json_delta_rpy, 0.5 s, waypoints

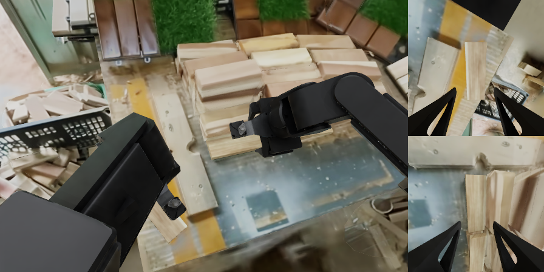R 609 -55 80, 24 16 -96, 97 3 25, 61. L 536 183 64, -18 -9 -98, -48 88 1, 70. Camera 392 173 583, 41 -21 -89, -23 -97 12

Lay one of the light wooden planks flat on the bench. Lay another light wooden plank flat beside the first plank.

{"right": {"position": {"x": 4.4, "y": -6.5, "z": -37.3}, "rotation": {"roll": -0.2, "pitch": -0.7, "yaw": 0.5}, "grip": 0.63}, "left": {"position": {"x": -15.8, "y": -4.0, "z": -40.5}, "rotation": {"roll": -0.1, "pitch": 0.5, "yaw": -0.3}, "grip": 0.71}}
